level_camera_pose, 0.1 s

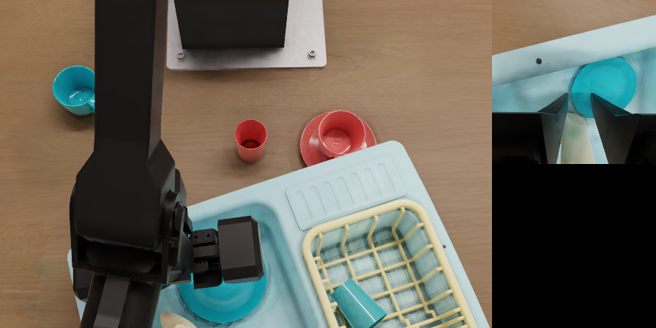R -69 708 140, 12 99 -2, 99 -12 10, 28. Camera 787, 0 93 36, 100 0 0
R483677285512599498599488510028

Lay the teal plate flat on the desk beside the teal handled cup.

R483678285512599498599488511029
